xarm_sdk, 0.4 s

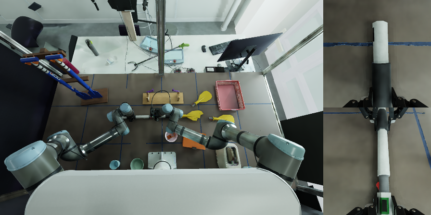R 472 75 25, 1 42 -91, 100 -1 0, 29. L 471 291 23, 0 1 -100, 100 -1 0, 37. Camera 152 -4 1276, 32 0 -95, -2 -100 -1
right.set_servo_cartesian([471.9, 74.7, 24.6, 179.7, -25.1, 89.8])
right.set_gripper_position(277)
left.set_servo_cartesian([470.9, 290.6, 22.6, -179.9, -0.4, 89.7])
left.set_gripper_position(359)

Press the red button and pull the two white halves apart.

right.set_servo_cartesian([471.6, 74.0, 23.7, 179.7, -25.0, 89.8])
right.set_gripper_position(0)
left.set_servo_cartesian([472.3, 314.1, 23.1, -179.9, -0.3, 89.7])
left.set_gripper_position(4)
